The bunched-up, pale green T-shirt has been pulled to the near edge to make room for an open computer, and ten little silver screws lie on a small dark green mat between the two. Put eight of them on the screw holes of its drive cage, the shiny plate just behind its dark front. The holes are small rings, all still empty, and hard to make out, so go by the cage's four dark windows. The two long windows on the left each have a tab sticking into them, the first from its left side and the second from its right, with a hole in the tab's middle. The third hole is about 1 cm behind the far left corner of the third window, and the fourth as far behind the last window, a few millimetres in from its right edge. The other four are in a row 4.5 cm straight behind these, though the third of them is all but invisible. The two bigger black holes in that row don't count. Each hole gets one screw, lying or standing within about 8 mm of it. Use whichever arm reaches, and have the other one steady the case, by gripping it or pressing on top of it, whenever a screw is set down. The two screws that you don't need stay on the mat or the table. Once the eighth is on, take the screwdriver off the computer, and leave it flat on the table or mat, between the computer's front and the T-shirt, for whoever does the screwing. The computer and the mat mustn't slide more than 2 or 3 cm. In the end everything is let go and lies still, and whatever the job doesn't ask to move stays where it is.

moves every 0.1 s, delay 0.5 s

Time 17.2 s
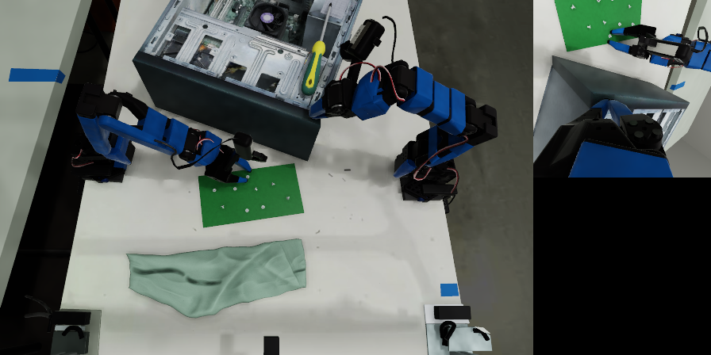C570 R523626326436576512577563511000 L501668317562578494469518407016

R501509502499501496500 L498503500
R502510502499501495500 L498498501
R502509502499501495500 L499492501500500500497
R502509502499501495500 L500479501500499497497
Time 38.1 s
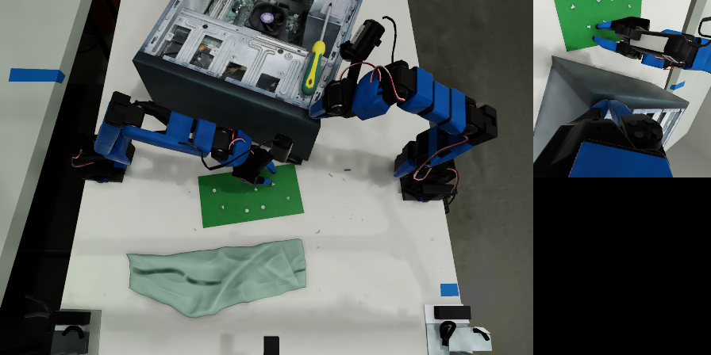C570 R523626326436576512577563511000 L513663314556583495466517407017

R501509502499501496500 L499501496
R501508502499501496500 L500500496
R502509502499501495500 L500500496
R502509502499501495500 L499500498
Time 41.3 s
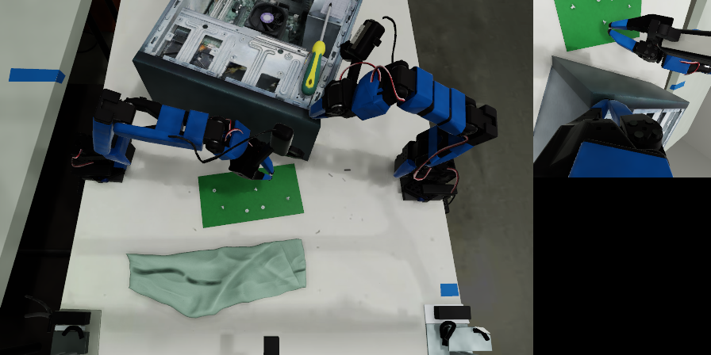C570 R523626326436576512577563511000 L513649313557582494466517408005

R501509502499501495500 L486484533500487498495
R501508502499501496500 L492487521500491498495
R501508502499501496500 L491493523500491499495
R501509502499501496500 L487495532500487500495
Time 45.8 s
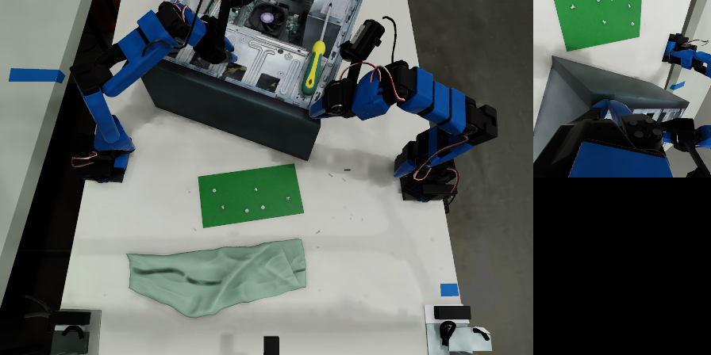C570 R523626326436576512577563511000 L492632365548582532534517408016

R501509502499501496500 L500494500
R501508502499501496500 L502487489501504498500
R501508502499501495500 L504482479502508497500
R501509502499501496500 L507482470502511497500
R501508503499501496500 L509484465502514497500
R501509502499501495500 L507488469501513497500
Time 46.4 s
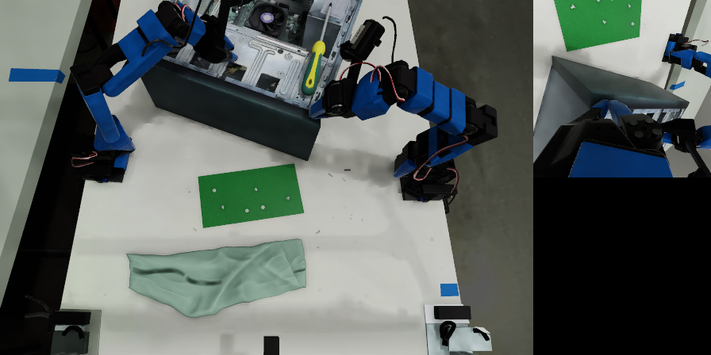C570 R523626326436576512577563511000 L492631365548581533534517408016

R501509502499501496500 L507493468501513498500
R501508502499501496500 L507498464501515499500
R501509502499501495500 L506501468500513500500
R501509502499501495500 L507507470500512500500
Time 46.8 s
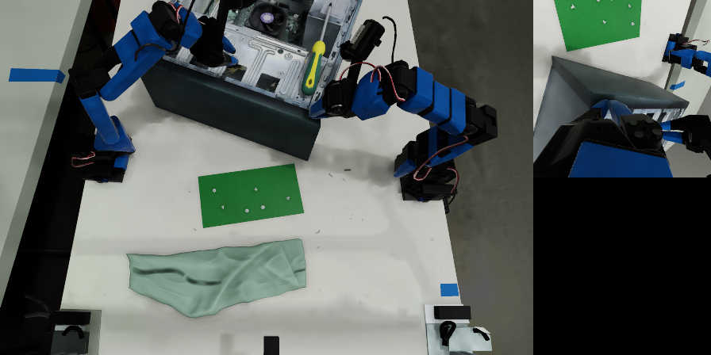C570 R523626326436576512577563511000 L494626357553580529525517405016

R501508502499501496500 L508510466500515499500
R501508502499501496500 L506511468500514500500
R501509502499501496500 L506515471500512501500
R501508502499501496500 L506520470500512501500
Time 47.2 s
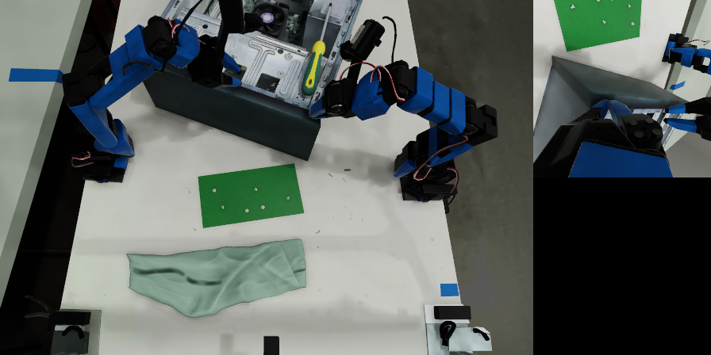C570 R523626326436576512577563511000 L497623343560578519507518402016

R501509502499501495500 L506523469500513502500
R501509503499501495500 L503514480500508501500
R501508502499501496500 L502518483500507501500
R501508502499501496500 L504526481500508502500
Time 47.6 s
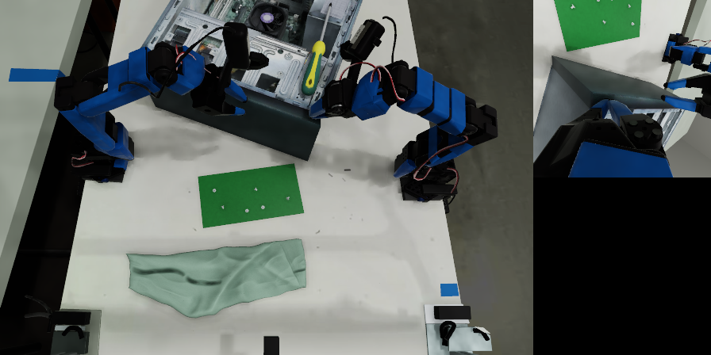C570 R523626326436576512577563511000 L500627331563578508490519402016

R501509502499501496500 L503531477500509504500
R501508502499501496500 L502521485500506503500
R502509502499501495500 L500524488501505503500
R501509502499501495500 L502530487501505502500
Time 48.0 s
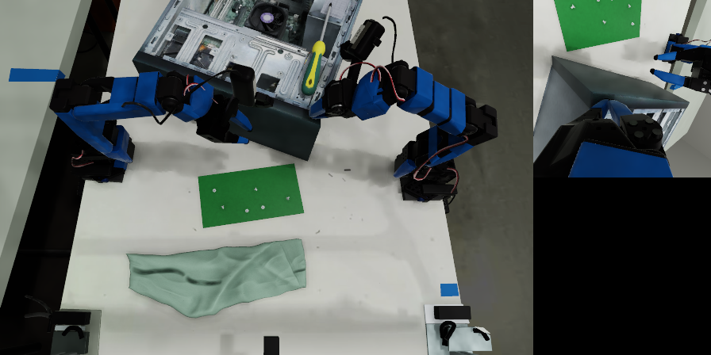C570 R523626326436576512577563511000 L502634322563578500476519405016

R501508502499501496500 L499535486501505505500
R501508502499501496500 L499524491501504503500
R501508502499501496500 L499520494501503502500
R501508502499501496500 L500520495500502502500
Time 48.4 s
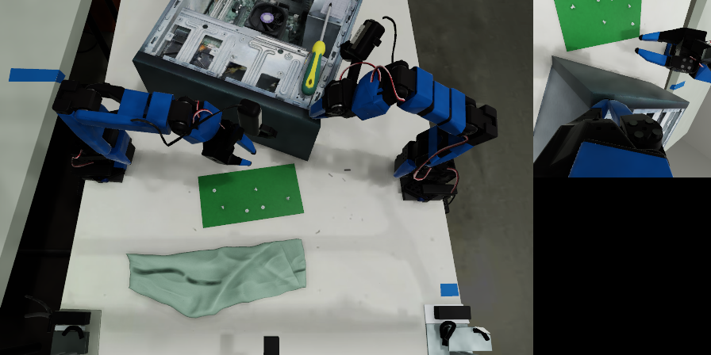C570 R523626326436576512577563511000 L504643315561579494468518407016

R501508503499501496500 L498519495500502503500
R501509502499501495500 L499515495
R501509502499501495500 L499513495
R501508502499501496500 L498511496500502502500
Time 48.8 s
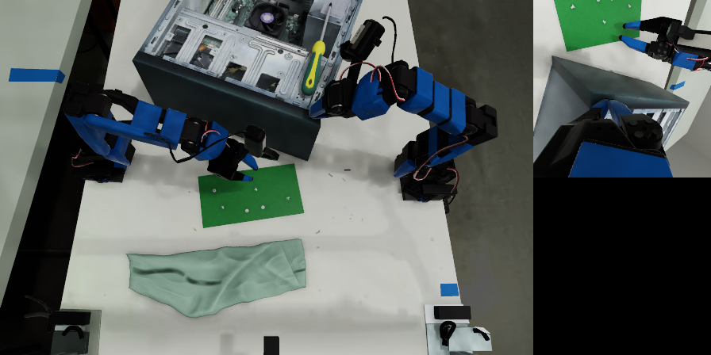C570 R523626326436576512577563511000 L505654312558581492463518409016

R501508503499501496500 L498506496
R501508502499501496500 L499506496
R501508502499501496500 L499508497
R501508502499501496500 L498509497500501502500
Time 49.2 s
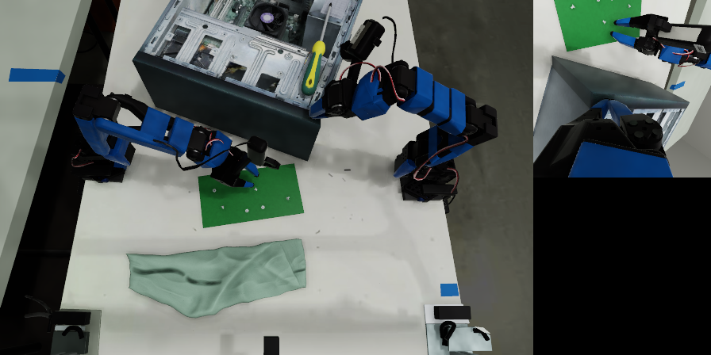C570 R523626326436576512577563511000 L505661311557582491461517409016

R501509502499501496500 L499509497
R501509502499501496500 L500505497
R502509503499501495500 L500501496
R502509502499501495500 L499500496
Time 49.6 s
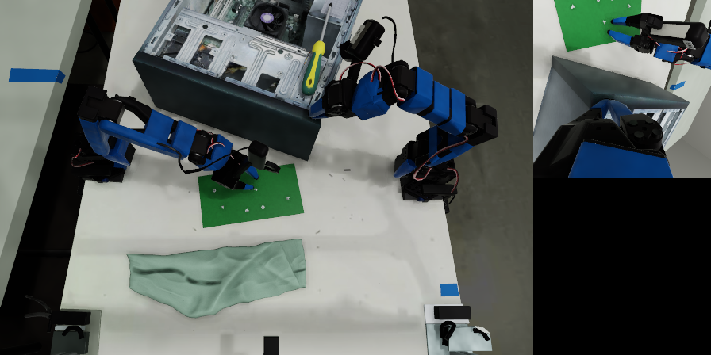C570 R523626326436576512577563511000 L505663311556582491461517410016

R501509502499501496500 L500500496
R501508502499501496500 L500500497
R502509502499501495500 L500499497
R501509502499501495500 L500500497
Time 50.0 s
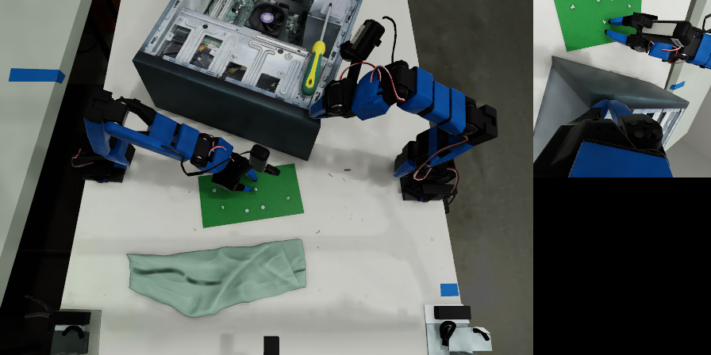C570 R523626326436576512577563511000 L504666311553584492460516410016

R501508502499501496500
R501508502499501496500
R501509502499501495500
R501509502499501495500
R501508502499501496500
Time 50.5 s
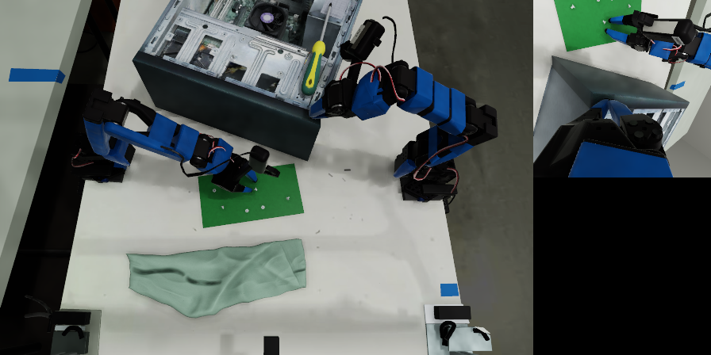C570 R523626326436576512577563511000 L504666310554584491460517410016

R501508503499501496500
R501508503499501496500 L503504499
R501508502499501496500 L507506498500501500500
R501508502499501496500 L505505498
R501509502499501496500 L503503499
R501508502499501496500 L500503499500500500483
R501509502499501495500 L499503500500500501483
R501509502499501495500 L499502500501500501492
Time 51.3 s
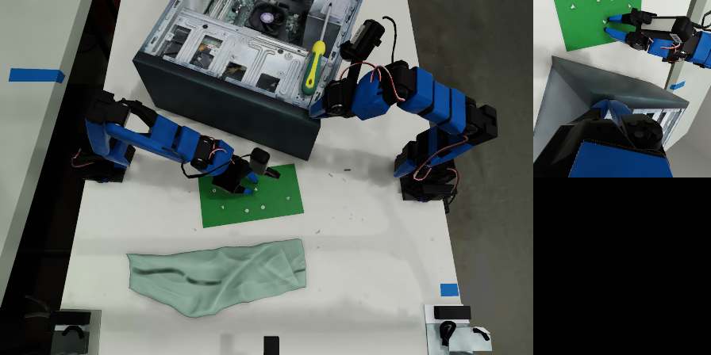C570 R523626326436576512577563511000 L505667310553584491459516410016

R501508502499501496500 L499502500501500501496
R501508502499501496500 L498503500500500501496
R501509502499501495500 L498503500500500502495
R501509502499501496500 L499497500
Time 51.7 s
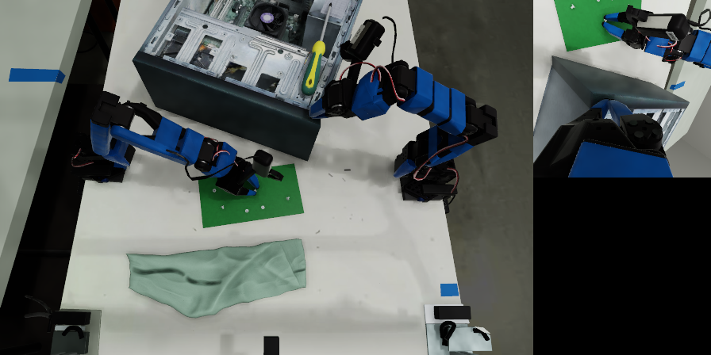C570 R523626326436576512577563511000 L506668309555583491459517410007

R501508503499501496500 L499492500
R501509502499501495500 L500478501500500499495
R501509502499501496500 L500468503500499498495
R501508502499501496500 L501454508499497496495
R501508502499501495500 L499447513499495495495
R501509502499501495500 L498444521499491494495
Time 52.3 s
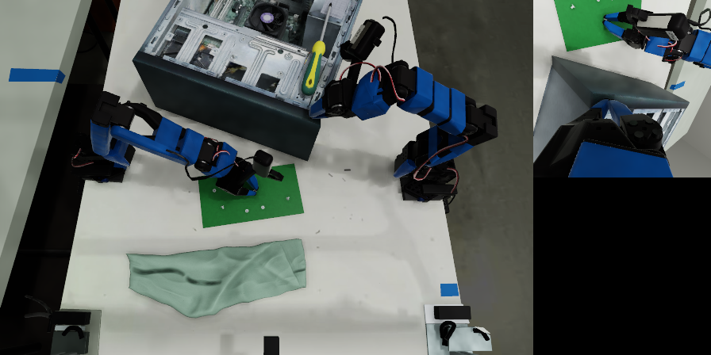C570 R523626326436576512577563511000 L506668309554584491459517410005

R501508503499501496500 L495446529499489495495
R501507503499501497500 L493451537500485495495
R501508502499501496500 L490456542499482496495
R501509502499501495500 L490469540500483497495
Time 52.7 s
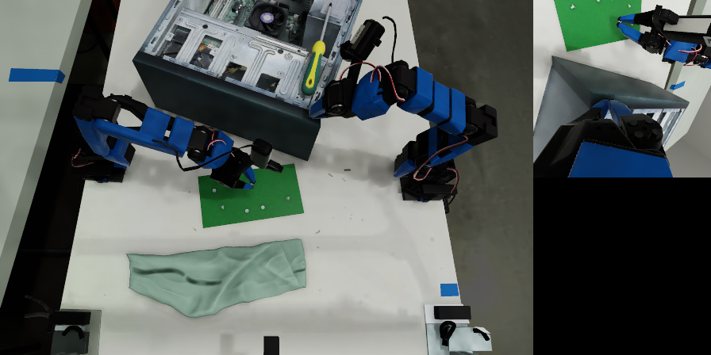C570 R523626326436576512577563511000 L505655310554584491460517410005

R501508502499501496500 L491479536500485497495
R501508502499501496500 L490484533500486499495
R501508502499501496500 L490487535500485499495
R501508502499501496500 L489491536500485499495
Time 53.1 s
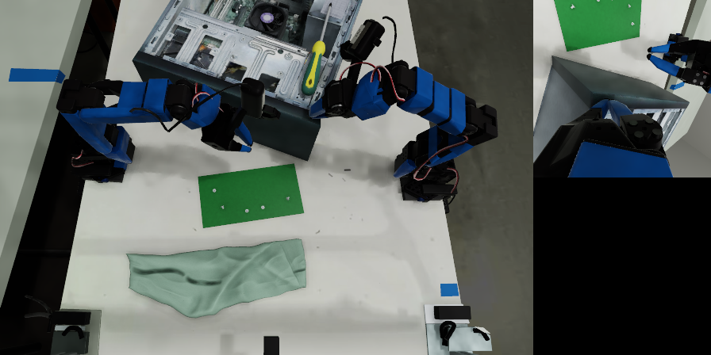C570 R523626326436576512577563511000 L502634322558581500476517405005

R501509502499501495500 L490494531500486500495
R501508502499501496500 L490495532500486499495
R501508503499501496500 L488498535500485500495
R501508502499501496500 L489499533500486500495
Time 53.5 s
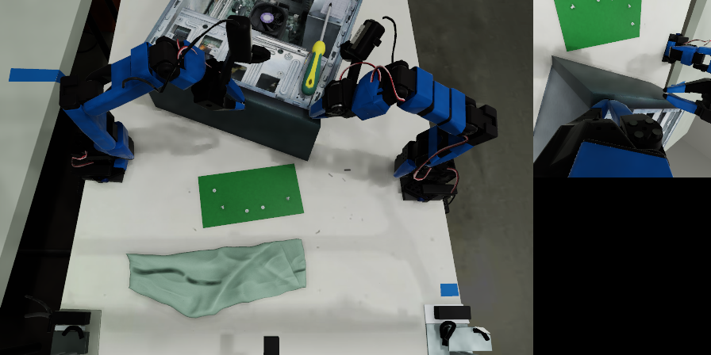C570 R523626326436576512577563511000 L499625337560579513497518402005

R501508502499501496500 L489501531500487499495
R501508502499501496500 L488504534500486500495
R501508502499501496500 L488505534500486500495
R501508502499501496500 L493501521501491499495
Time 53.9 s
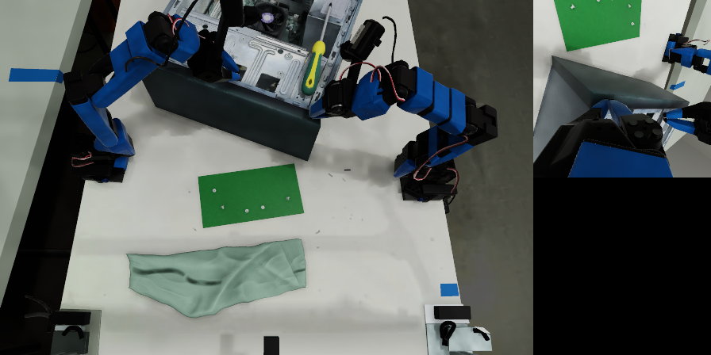C570 R523626326436576512577563511000 L495623350557578524517518403005

R501509502499501496500 L494501517501493498495
R501508502499501496500 L494503520501493499495
R502509502499501495500 L493504520500493499495
R501509502499501495500 L495502515501494499495
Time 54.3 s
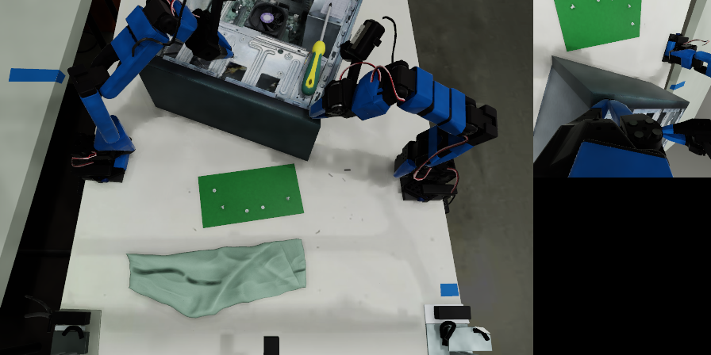C570 R523626326436576512577563511000 L490626363550580533534517408005

R501508502499501496500 L495500513501495498495
R501508502499501496500 L495500512501495499495
R501508502499501496500 L496499508501497499495
R501509502499501495500 L496499507501497499495
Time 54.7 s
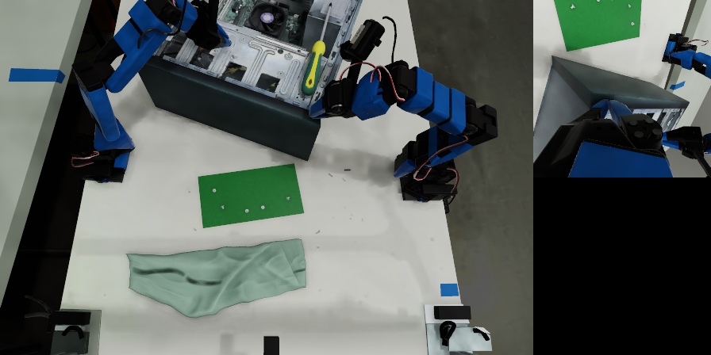C570 R523626326436576512577563511000 L489628370547580538543517411005

R501508502499501496500 L496500509501496499495
R501508502499501496500 L496501510501496499495
R501508502499501496500 L496501510501496499495
R501508502499501496500 L496499507501497499495
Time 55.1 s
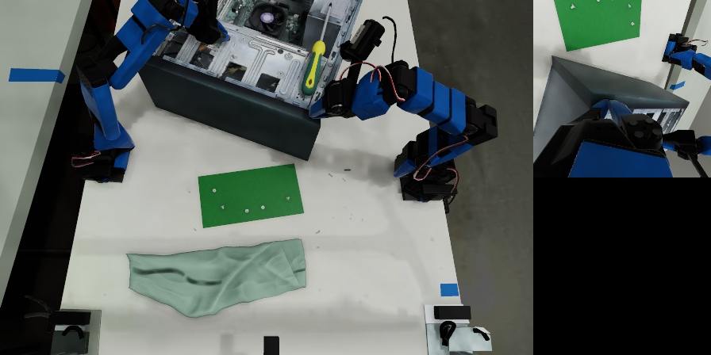C570 R523626326436576512577563511000 L488629374545580540547517413005

R501509502499501496500 L497498504
R501508502499501496500 L497497503
R501509502499501495500 L497497503
R501509502499501495500 L497499503
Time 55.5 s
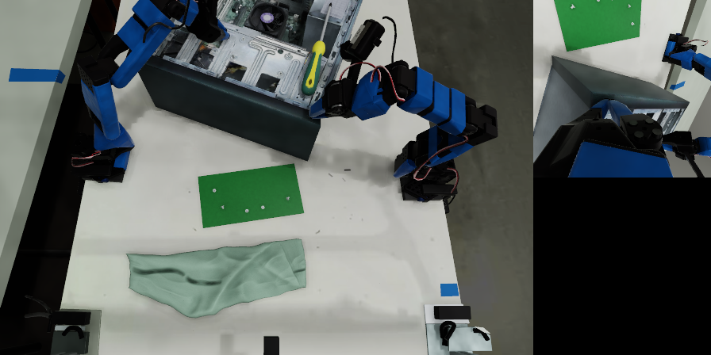C570 R523626326436576512577563511000 L487630376544580541549517414005

R501508502499501496500 L497498503
R501508502499501496500 L498498502
R501509502499501495500 L499499502
R501509502499501496500
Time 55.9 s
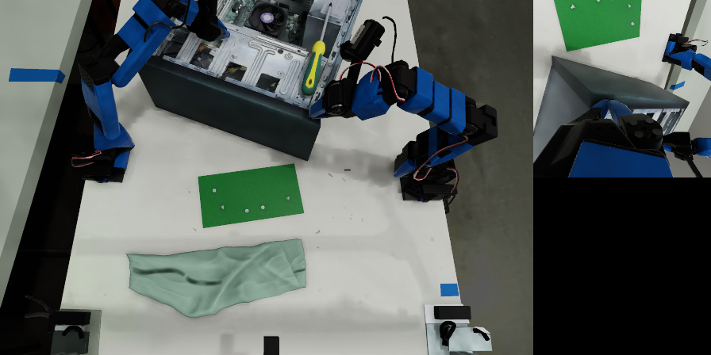C570 R523626326436576512577563511000 L487631377544579542550517415005

R501508503499501496500
R501508502499501495500
R501508502499501496500
R501508503499501496500
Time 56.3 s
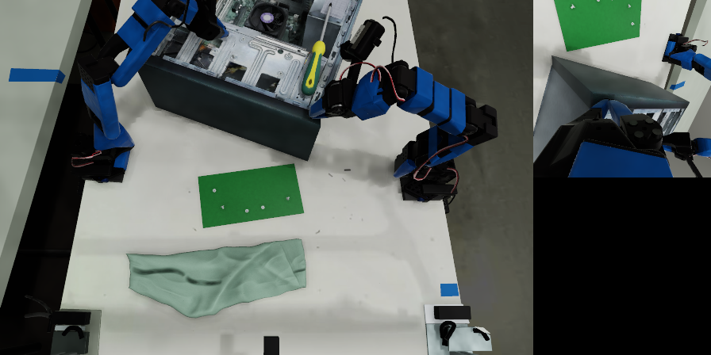C570 R523626326436576512577563511000 L486631377544579542550517415005

R501508502499501496500
R501508502499501496500 L500503500499500501495
R501508502499501496500 L499506500
R501508502499501496500 L499506500
R501508502499501496500 L499505500498500501495
R501508502499501496500 L500502500499500501514
R501508502499501496500 L500501499499500500513
R501509502499501495500 L500500500500500500510
R501509502499501495500
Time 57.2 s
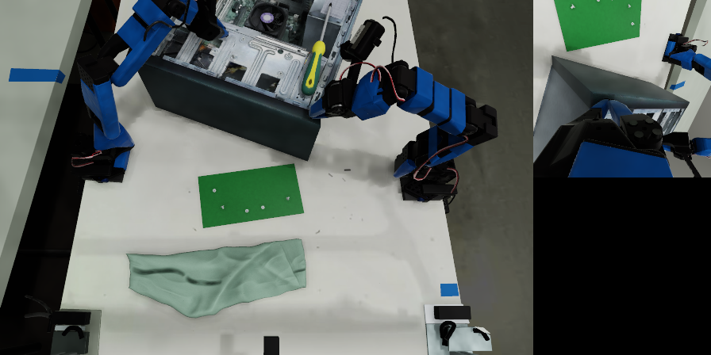C570 R523626326436576512577563511000 L486632378544580542551517416005

R501508502499501496500
R501508503499501496500
R501508503499501496500
R501508502499501496500 L500498500
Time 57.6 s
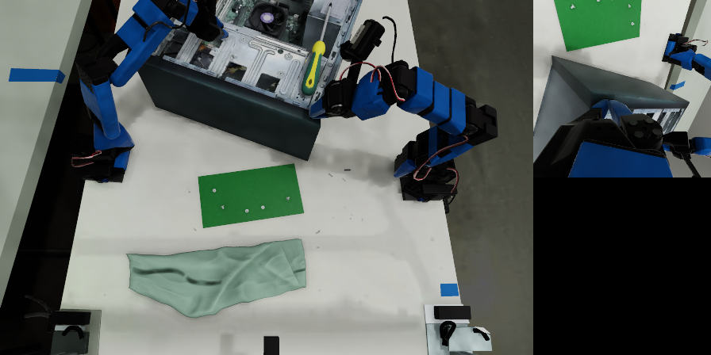C570 R523626326436576512577563511000 L486632378544579542551517416016

R501508502499501496500 L500496500
R501508502499501496500 L499489491500502500500
R501508502499501496500 L499485482500504500500
R501508502499501496500 L499484473500508500500
R501508502499501496500 L500485465500511500500
R501509502499501495500 L499490466499510501500
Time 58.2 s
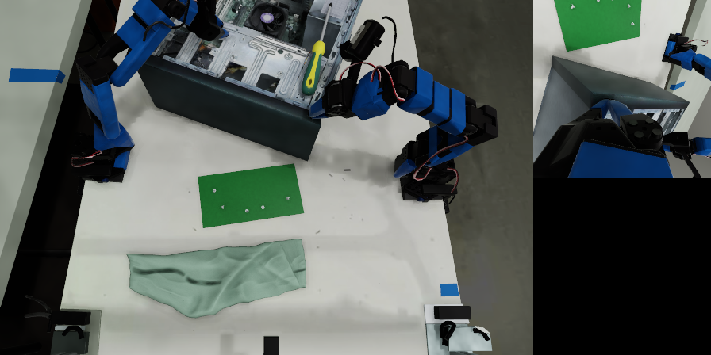C570 R523626326436576512577563511000 L486631378544579543551517416016

R501509502499501495500 L499495465499511502500
R501508502499501496500 L499498463500513501500
R501508503499501496500 L498499462499514502500
R501508502499501496500 L499502463500515501500
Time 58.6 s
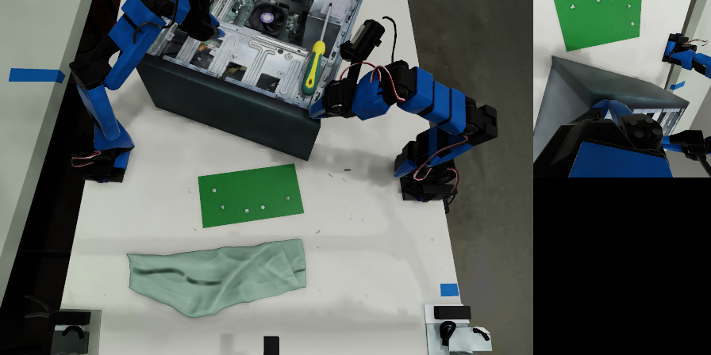C570 R523626326436576512577563511000 L485625371547579541546517413016

R501508502499501496500 L499506462500516501500
R501508503499501496500 L499507470499513501500
R501508502499501496500 L500507472500513500500
R501508502499501496500 L500511467500516501500
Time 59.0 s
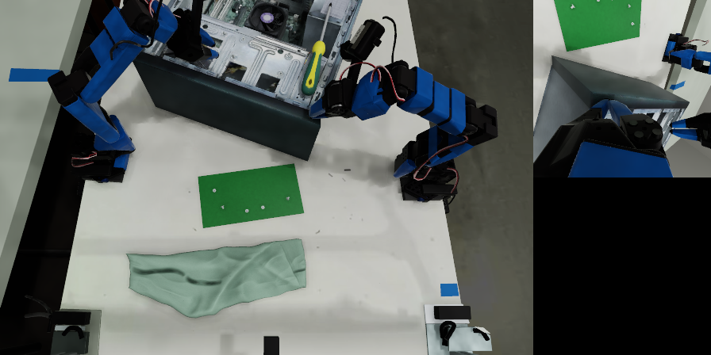C570 R523626326436576512577563511000 L485622357552579532531517407016

R501509502499501495500 L500509474500513500500
R501508502499501496500 L499511476500513500500
R501508502499501496500 L499516470500516500500
R501508502499501496500 L499514476500512501500
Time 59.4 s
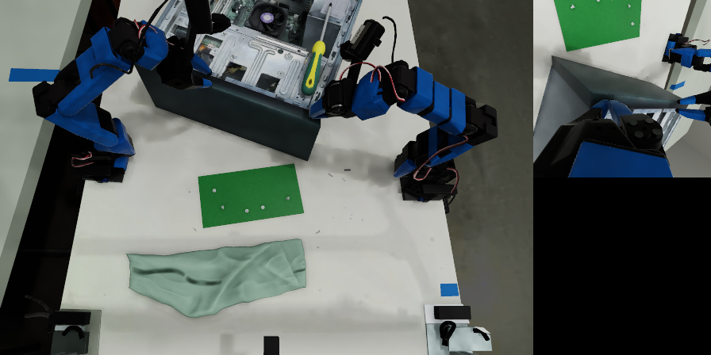C570 R523626326436576512577563511000 L484624343555581521512517402016

R501508502499501496500 L499516478500512501500
R501508502499501496500 L500521474500515500500
R501508502499501496500 L499521476500513502500
R501509502499501495500 L499523479500511502500
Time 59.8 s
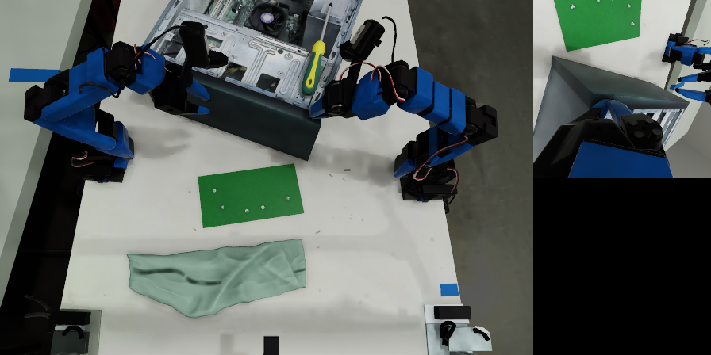C570 R523626326436576512577563511000 L484629332558581510493518402016

R501509502499501495500 L499527479500512501500
R501508502499501496500 L497531478501512503500
R501508503499501496500 L498519486500508502500
R501509502499501496500 L498521490500506502500
